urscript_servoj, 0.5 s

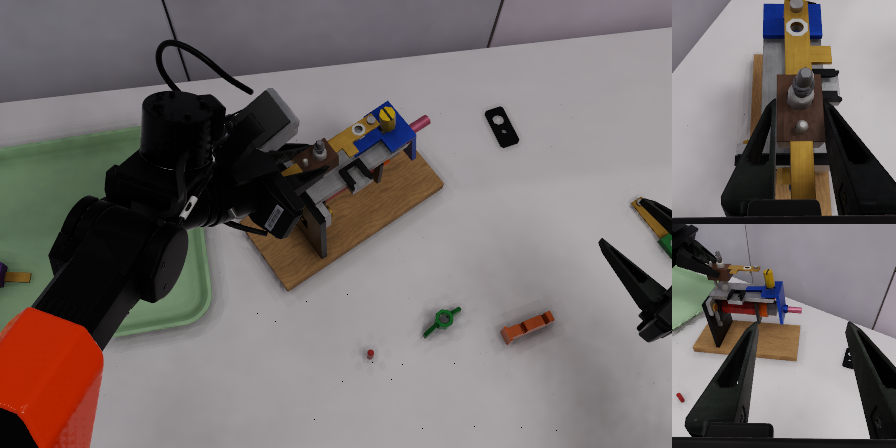R joints -2 65 -30 -31 38 -5, 279 -244 254, 82 57 -1, 57 -82 -1, 54. L joints -26 117 -98 15 -29 19, 420 28 174, 40 -77 -50, -89 -46 0, 26. Camera 71 47 912, 36 -5 -93, -14 -99 0
servoj([-0.0356, 1.1294, -0.5294, -0.5438, 0.6703, -0.0786]) # right
rq_move(107) # right
servoj([-0.4504, 2.0412, -1.7063, 0.2603, -0.5142, 0.3378]) # left
rq_move(183) # left

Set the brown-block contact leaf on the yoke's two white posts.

servoj([-0.4504, 2.0418, -1.6064, 0.1542, -0.5171, 0.3410]) # left
rq_move(255) # left
